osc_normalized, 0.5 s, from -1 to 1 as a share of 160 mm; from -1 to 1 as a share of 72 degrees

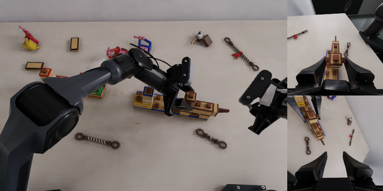R 250 -293 196, 57 3 -82, 68 -57 46, 47. L 296 -138 105, -17 -75 -64, -98 21 1, 53. Camera -4 8 698, 47 -1 -88, -2 -100 0

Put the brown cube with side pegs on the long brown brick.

[0.000, 0.000, 0.000, 0.000, 0.000, 0.000, 0.04, 0.000, 0.000, -0.029, 0.000, 0.000, 0.000, 0.74]
